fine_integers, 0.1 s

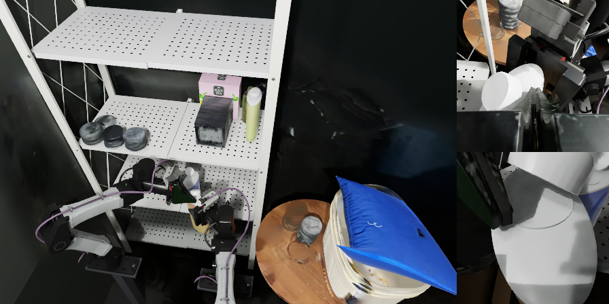R 197 -78 201, 59 80 -5, 80 -60 -3, 48. L 173 -80 284, 1 -99 -12, -99 -2 12, 0. Camera -445 -310 1234, 67 11 -73, 16 -99 0
19680,-7824,20078,-17160,-8366,-16044,4768,17308,-8008,28369,13634,-11965,10693,0

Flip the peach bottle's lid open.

19392,-7590,20346,-16949,-8594,-16038,391,20946,-7561,29545,13893,-11690,11908,0
